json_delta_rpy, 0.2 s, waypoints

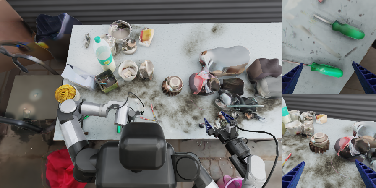R 242 -427 258, 90 34 -27, 36 -93 2, 103. L 235 94 57, -1 0 -100, -93 -36 1, 101. Camera 52 -25 1171, 33 1 -94, 0 -100 -1

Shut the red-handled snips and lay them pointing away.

{"left": {"position": {"x": 16.5, "y": -42.1, "z": -3.9}, "rotation": {"roll": 0.0, "pitch": 0.0, "yaw": -22.1}}}
